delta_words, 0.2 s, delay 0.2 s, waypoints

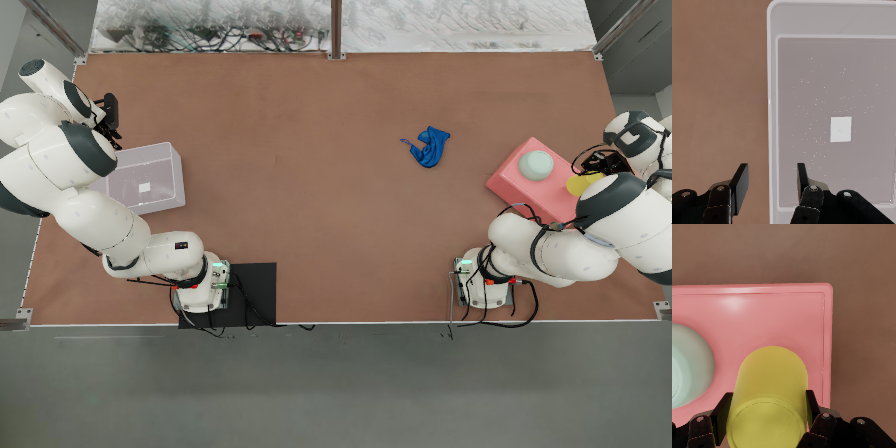R 865 1019 440, -2 100 -2, 73 0 -68, 63. L -793 1069 605, 2 100 -6, 21 -7 -97, 44. Camera 1238, 0 96 27, 100 0 0

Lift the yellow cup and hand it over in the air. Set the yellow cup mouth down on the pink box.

R right 2 down 49 away 2 tipleft 1 close 40 L right 4 down 50 away 3 tipaway 0 close 1
